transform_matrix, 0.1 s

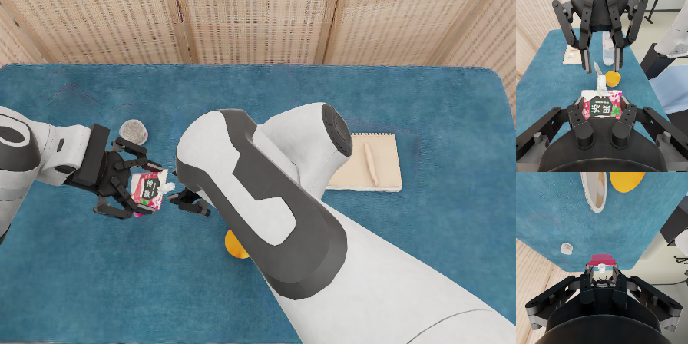R 461 158 235, -5 71 -70, -100 -4 3, 41. L 460 217 190, 1 -71 -70, -100 -1 0, 70. Camera 256 -5 858, 37 4 -93, 12 -99 0
right matrix: 0.008 -0.999 -0.046 0.461 -0.703 -0.039 0.711 0.158 -0.712 0.026 -0.702 0.235; gripper: 0.041
left matrix: 0.009 -1.000 0.010 0.460 -0.703 -0.014 -0.711 0.217 0.711 -0.001 -0.703 0.190; gripper: 0.070

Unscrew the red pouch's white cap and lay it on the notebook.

right matrix: 0.012 -0.999 -0.038 0.462 -0.704 -0.035 0.709 0.167 -0.710 0.019 -0.704 0.228
left matrix: 0.011 -1.000 0.012 0.460 -0.703 -0.016 -0.711 0.218 0.711 -0.001 -0.703 0.190; gripper: 0.030
